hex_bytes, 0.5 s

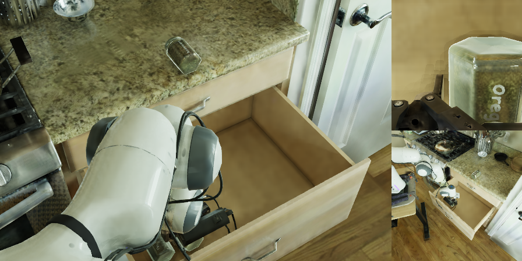R -27 1265 732, 0 100 0, -86 0 -51, 80. Camera 852, 0 74 67, 100 0 0

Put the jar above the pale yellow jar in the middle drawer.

7CB7A833F800800800177
